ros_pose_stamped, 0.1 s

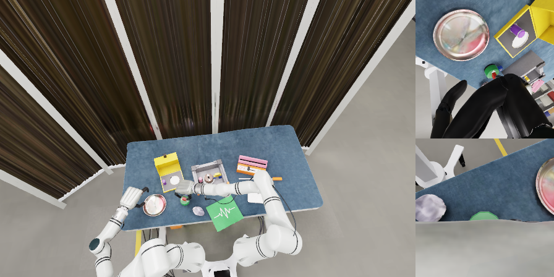R 325 162 62, -47 21 -86, 41 91 0, 33, tips -18 96 111, -35 123 135, -30 86 77, -42 85 60, -61 80 54. L 321 358 154, 12 -57 -82, 83 -40 39, 53, tips 13 87 122, 34 131 144, 31 83 84, 45 84 68, 61 80 58. Camera -95 34 1296, 55 -3 -83, -10 -99 -3
right_pose: {position: {x: 0.3247, y: 0.1620, z: 0.0619}, orientation: {x: -0.202, y: -0.942, z: -0.055, w: 0.262}}
right_gripper: {position: 0.0328}
right_thumb: {thumb_x: -0.0183, thumb_y: 0.0956, thumb_z: 0.1109}
right_index: {index_x: -0.0353, index_y: 0.1228, index_z: 0.1350}
right_middle: {middle_x: -0.0301, middle_y: 0.0863, middle_z: 0.0774}
right_ring: {ring_x: -0.0420, ring_y: 0.0855, ring_z: 0.0598}
right_little: {little_x: -0.0610, little_y: 0.0804, little_z: 0.0538}
left_pose: {position: {x: 0.3206, y: 0.3581, z: 0.1545}, orientation: {x: 0.830, y: 0.468, z: -0.093, w: 0.288}}
left_gripper: {position: 0.0528}
left_thumb: {thumb_x: 0.0127, thumb_y: 0.0870, thumb_z: 0.1217}
left_index: {index_x: 0.0337, index_y: 0.1306, index_z: 0.1436}
left_middle: {middle_x: 0.0307, middle_y: 0.0829, middle_z: 0.0835}
left_ring: {ring_x: 0.0446, ring_y: 0.0839, ring_z: 0.0676}
left_little: {little_x: 0.0608, little_y: 0.0805, little_z: 0.0576}

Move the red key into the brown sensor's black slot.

right_pose: {position: {x: 0.3257, y: 0.1611, z: 0.0550}, orientation: {x: -0.204, y: -0.942, z: -0.056, w: 0.262}}
right_gripper: {position: 0.0400}
right_thumb: {thumb_x: -0.0183, thumb_y: 0.0957, thumb_z: 0.1108}
right_index: {index_x: -0.0352, index_y: 0.1223, index_z: 0.1349}
left_pose: {position: {x: 0.3206, y: 0.3581, z: 0.1545}, orientation: {x: 0.831, y: 0.467, z: -0.093, w: 0.288}}
left_gripper: {position: 0.0503}
left_thumb: {thumb_x: 0.0130, thumb_y: 0.0864, thumb_z: 0.1224}
left_little: {little_x: 0.0608, little_y: 0.0805, little_z: 0.0575}
